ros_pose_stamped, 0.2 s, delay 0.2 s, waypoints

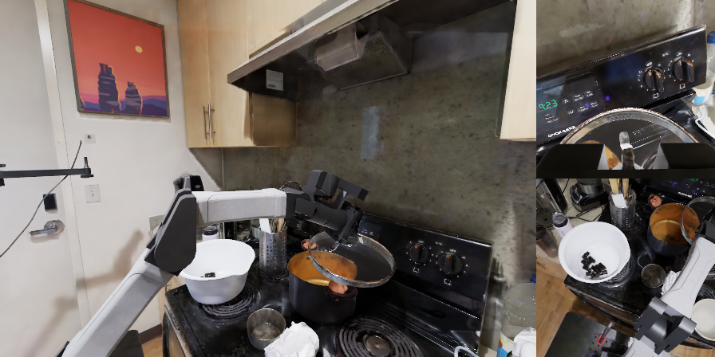R 607 -223 270, 85 -33 -41, -43 -89 -18, 10. Camera 29 -444 530, 72 68 -14, 68 -73 -1
pose: {position: {x: 0.6070, y: -0.2229, z: 0.2698}, orientation: {x: 0.807, y: -0.233, z: 0.540, w: 0.046}}
gripper: {position: 0.0098}

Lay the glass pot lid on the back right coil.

pose: {position: {x: 0.5696, y: -0.2853, z: 0.2698}, orientation: {x: 0.813, y: -0.208, z: 0.543, w: 0.034}}
gripper: {position: 0.0000}
